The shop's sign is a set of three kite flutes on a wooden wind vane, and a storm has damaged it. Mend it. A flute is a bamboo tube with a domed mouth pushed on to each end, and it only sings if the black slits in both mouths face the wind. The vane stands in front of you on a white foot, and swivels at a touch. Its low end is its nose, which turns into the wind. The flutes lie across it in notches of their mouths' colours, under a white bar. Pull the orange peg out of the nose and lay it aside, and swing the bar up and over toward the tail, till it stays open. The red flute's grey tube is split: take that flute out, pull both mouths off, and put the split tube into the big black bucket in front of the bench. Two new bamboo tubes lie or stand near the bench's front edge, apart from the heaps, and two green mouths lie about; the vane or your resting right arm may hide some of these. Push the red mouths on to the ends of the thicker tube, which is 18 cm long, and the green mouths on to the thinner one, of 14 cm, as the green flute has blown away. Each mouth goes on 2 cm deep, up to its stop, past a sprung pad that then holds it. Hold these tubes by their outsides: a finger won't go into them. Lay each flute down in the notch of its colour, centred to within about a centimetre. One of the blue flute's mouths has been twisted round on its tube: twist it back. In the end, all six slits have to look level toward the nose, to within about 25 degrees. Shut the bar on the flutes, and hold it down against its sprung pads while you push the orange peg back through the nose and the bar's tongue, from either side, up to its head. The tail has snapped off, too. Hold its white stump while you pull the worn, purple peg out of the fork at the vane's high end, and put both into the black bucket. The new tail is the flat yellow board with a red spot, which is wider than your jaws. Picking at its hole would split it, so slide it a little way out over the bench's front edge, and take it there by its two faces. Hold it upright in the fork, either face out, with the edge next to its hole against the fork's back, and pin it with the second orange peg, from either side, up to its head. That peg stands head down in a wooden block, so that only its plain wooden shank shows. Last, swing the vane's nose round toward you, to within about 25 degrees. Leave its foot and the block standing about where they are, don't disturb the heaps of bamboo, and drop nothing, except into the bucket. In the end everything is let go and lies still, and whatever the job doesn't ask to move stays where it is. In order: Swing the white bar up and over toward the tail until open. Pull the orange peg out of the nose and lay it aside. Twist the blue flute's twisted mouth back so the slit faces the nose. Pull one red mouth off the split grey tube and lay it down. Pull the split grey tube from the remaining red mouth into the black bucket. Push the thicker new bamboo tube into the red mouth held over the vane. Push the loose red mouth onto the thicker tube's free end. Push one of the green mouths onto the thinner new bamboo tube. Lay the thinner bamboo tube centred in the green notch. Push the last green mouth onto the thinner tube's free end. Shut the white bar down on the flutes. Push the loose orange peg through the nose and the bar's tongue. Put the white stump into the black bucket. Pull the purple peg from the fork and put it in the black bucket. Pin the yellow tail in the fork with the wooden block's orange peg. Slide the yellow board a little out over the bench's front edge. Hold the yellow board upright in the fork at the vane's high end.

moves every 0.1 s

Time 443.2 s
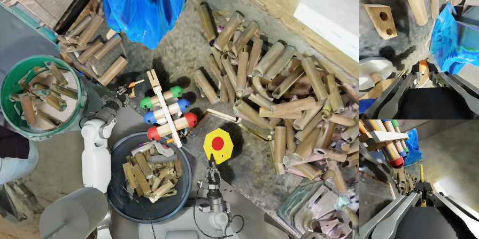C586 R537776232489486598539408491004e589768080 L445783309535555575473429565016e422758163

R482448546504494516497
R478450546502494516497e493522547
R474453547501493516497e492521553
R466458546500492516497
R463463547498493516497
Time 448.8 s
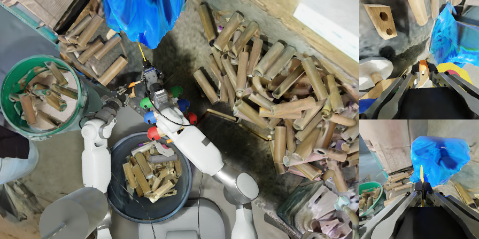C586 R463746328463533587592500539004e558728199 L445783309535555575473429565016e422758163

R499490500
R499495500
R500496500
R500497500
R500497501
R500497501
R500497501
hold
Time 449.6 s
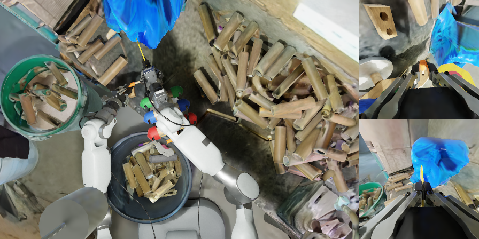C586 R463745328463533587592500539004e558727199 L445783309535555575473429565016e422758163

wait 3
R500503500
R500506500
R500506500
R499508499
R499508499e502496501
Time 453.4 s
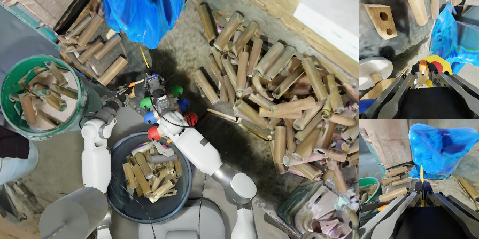C586 R464765326463532587592500539004e558730198 L445783309535555575473429565016e422758163

R499509498
R500509498e500498501
R500509498e500498501
R500506499
R501504499
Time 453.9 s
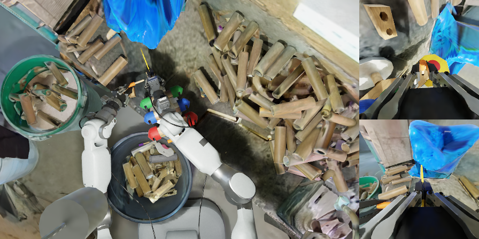C586 R464768326463532587592500539004e558730198 L445783309535555575473429565016e422758163

R500503499
R500502499
R500502499
R500502499
R500502499
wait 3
R500502500 L503501502
R500503499 L506501503499499502490
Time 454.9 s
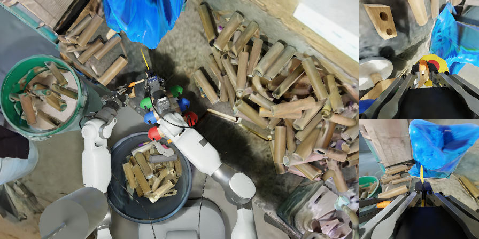C586 R464769325463532587592500539004e558730198 L445783309535555575473429565016e422758163

R500502499 L505500502
R500502499 L507498502500499501490
R501502500 L506499503500498501490
R501503499 L508500503499499501490
L508499503
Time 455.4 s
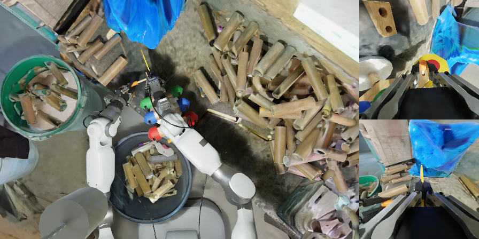C586 R464771325463532587592501539004e558731198 L448784311532558575473430565016e424758165

L507498504
L507500503
L507501503
Re501495502 L507500503
Re501494502 L507500503e497497502
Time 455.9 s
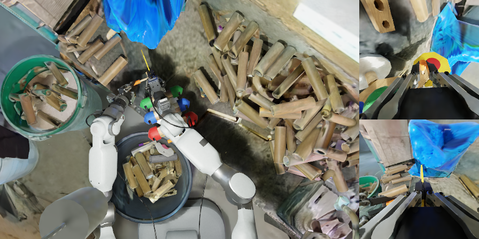C586 R464771325463532587592501539004e559730198 L452783312532558575473430566016e426757166

L507499503e497496502
L505500502
L505500502
L507500503
L508500503
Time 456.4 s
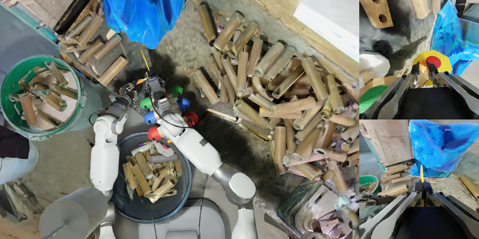C586 R464771325463532587592500539004e559729198 L454783313531558575473430566016e426756168

L507500503
L507500503
L508500503
L508500503e497496503
L508499503e496496503
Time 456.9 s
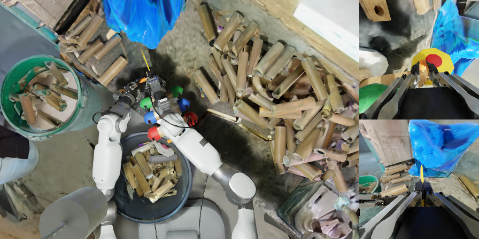C586 R465771325463532587592500539004e559729198 L458783315531558575472430566016e427755169

L507499502
L507499502
L508499503
L509499503
L507499502
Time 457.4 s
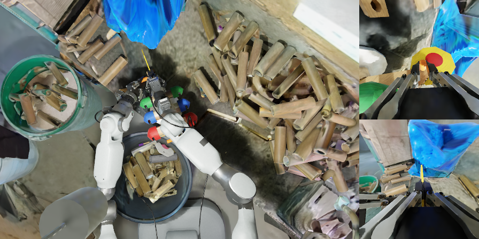C586 R465771325464532587592500538004e559729198 L460783315531558575473430566016e427755170

L505499501
L503499501e496498501
L503499501e496498501
hold
hold
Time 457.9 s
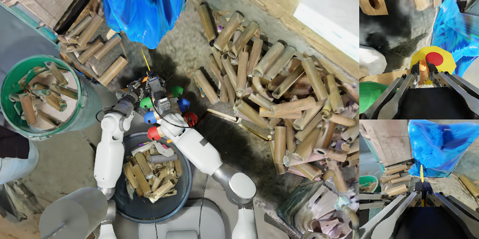C586 R465771325464532587592500538004e559729198 L461783316531558575473430566016e427754171

hold
L502500500
L503500501
L505499501
L506499501
L505499501
L505499501
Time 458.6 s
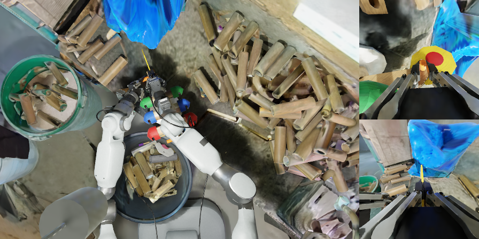C586 R465771325464532587592500538004e559729198 L461783316531558575473430566016e427754171

L505499501
L504499500
L504499500
L504499500
L504499500
L504499500
L503499500
L502499499
R498500500500499500527 L501499499
R498500500500499500527 L500499499
R501499500500500500521
R504499502500501500506
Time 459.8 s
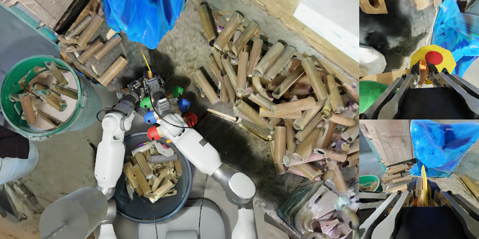C586 R464771324462532587592500540029e559729198 L461783316531558575473430566016e427754171

R503499502
R502499501
R502494500
R502489498
R505478494 Le493497499
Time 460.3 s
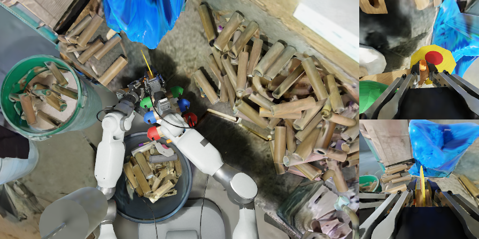C586 R465770324463533587592500539030e560729198 L461783316531558575473430566016e427754171

R507470491 Le492497499
R520469488501502500505 L502500500500502501490
R530472485502504501505 L504500501500503501490
R543479483502506501509 L508499503500506500490
R551484482502507501507 L510499505500508500490
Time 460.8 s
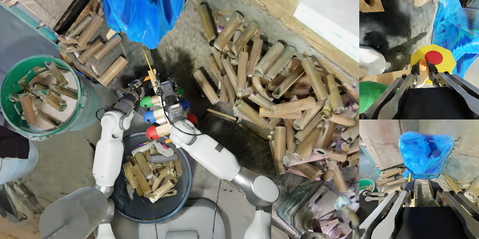C586 R483756319471531591595499530037e579727197 L463783317535558574477429567016e426751172

R555487481502507501510e545513480 L509500504500507499490
R556487481502507501507e543515477 L506500502500504499490
R556488481501507502511 L503500501500502500521
R556486482502507501508 L502500500500501500521
R554486483502507501511 L501500500499500500518
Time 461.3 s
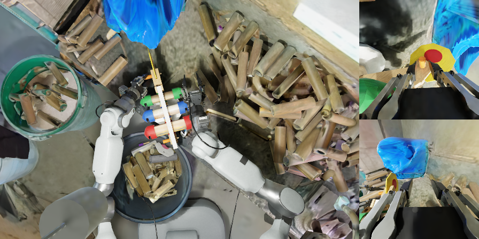C586 R512751312483528594598499518051e599730188 L466783318540557572481429568031e426749175

R550487483502506501508e531508475 L496502500499499500506
R536490488502505501506e521510480 L495501500
R524494491501504501500 L496502500
R509497495 L494499496
R504497498 L493496493
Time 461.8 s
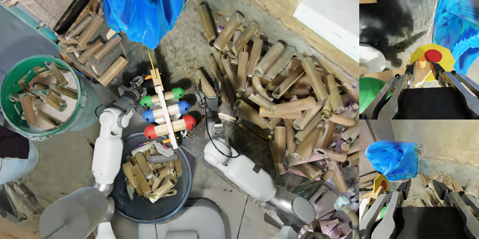C586 R529747307491526596600499510059e609732180 L465782317539558572480429568036e425750173

R500499499 L489490485
L487485479
L480481470501500500510
L477479463501500500510
L474481460500500501520
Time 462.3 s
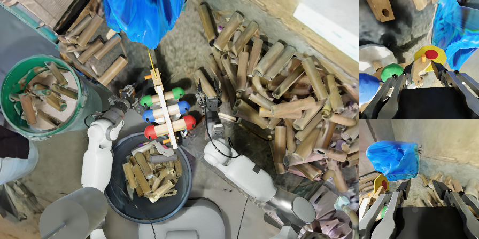C586 R529747307491526596600500510059e610732180 L457776305539558571480430568044e416753164

L475482461501501501515
L481486471501501500511e491512476
L486492479e500512483
L496495490
L499498496
